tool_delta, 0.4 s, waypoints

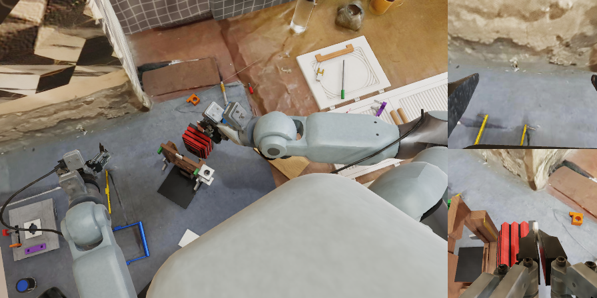R -67 921 352, -61 71 36, 51 0 86, 4. L -407 949 282, -34 56 75, 92 3 39, 101. Camera 1202, 0 96 29, 100 0 0

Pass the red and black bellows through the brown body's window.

R502492504499501500496
